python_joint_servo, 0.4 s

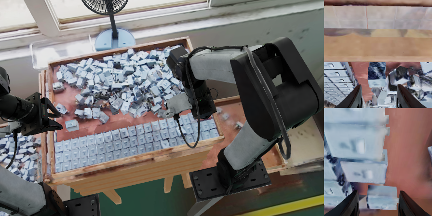R joints 15 90 43 -48 15 -76, 213 -219 22, -2 -28 -96, 100 2 -3, 43. L joints 13 94 53 -54 28 -78, 253 209 59, 3 -47 -88, 100 4 1, 36. Camera -116 -6 737, 45 -11 -88, -22 -97 1
right.servo_j([0.262, 1.575, 0.749, -0.839, 0.268, -1.325])
right.gripper.move(0.043)
left.servo_j([0.232, 1.642, 0.920, -0.939, 0.485, -1.357])
left.gripper.move(0.036)

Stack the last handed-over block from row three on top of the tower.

right.servo_j([0.259, 1.579, 0.752, -0.824, 0.269, -1.310])
left.servo_j([0.212, 1.422, 0.888, -1.005, 0.491, -1.645])
left.gripper.move(0.050)
